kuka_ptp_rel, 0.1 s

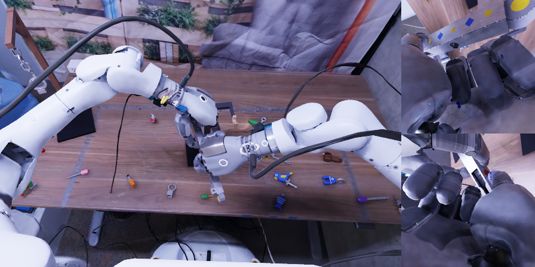R joints -13 -61 -37 -135 -91 59 -19, 394 19 273, 67 39 -63, 44 -89 -9, 19, tips -47 -150 237, -45 -177 238, -19 -135 143, 4 -133 146, 21 -137 140. L joints -3 51 54 -103 3 -42 -54, 417 31 282, -4 8 -100, 44 -89 -9, 18, tips -77 153 214, -79 181 216, -35 141 113, -14 141 109, 7 145 107. Camera 30 10 881, 58 4 -81, 6 -100 0

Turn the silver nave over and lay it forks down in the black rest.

R: PTP_REL {A1 -0.01, A2 -0.01, A3 0.00, A4 -0.02, A5 0.00, A6 0.01, A7 0.07}
R: GRIP(0.0)
L: GRIP(0.0)
